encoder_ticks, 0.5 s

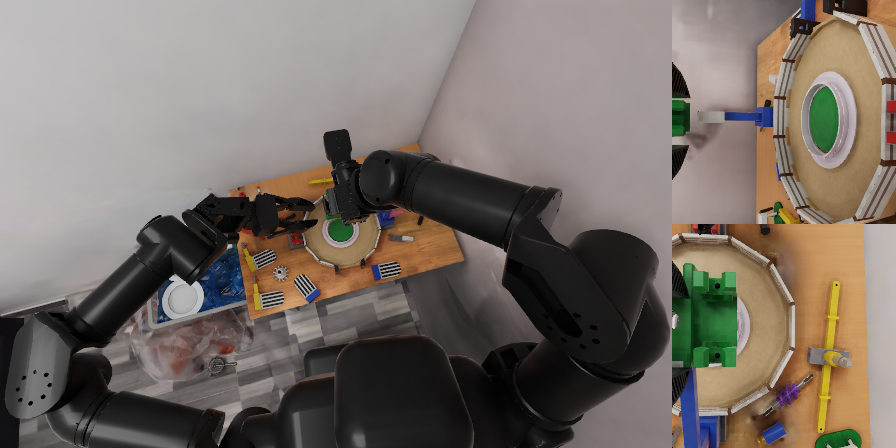R joints 23 -177 -37 -99 154 34 -39, 432 0 206, 25 2 -97, 7 -100 0, 44. L joints -113 66 -109 -115 -104 -18 42, 430 81 189, 6 -86 -50, 100 7 0, 30. Camera 163 52 908, 31 -4 -95, -15 -99 -1
2309,29,1628,927,3802,2431,1599,44,758,2802,804,745,861,1839,2531,30

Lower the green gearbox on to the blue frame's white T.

2311,31,1629,912,3811,2415,1609,0,758,2802,804,745,861,1839,2531,31
